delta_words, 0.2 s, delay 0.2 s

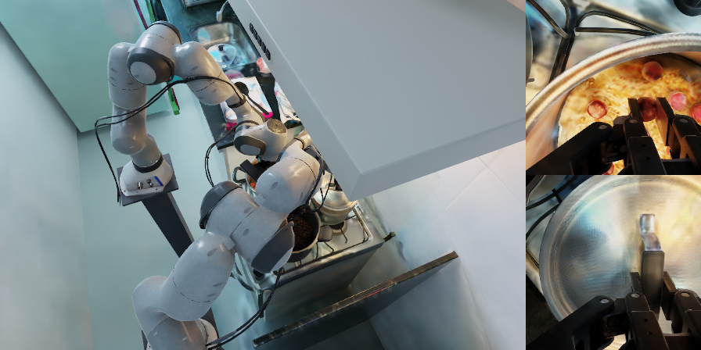R 262 1024 632, 1 100 0, 19 0 98, 17. L -7 1132 686, -13 99 -11, -65 0 76, 17. Camera 1223, -1 83 56, 100 1 0

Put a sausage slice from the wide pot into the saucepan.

R right 3 up 54 away 1 tipaway 0 close 17 L left 1 up 71 tipaway 0 close 1
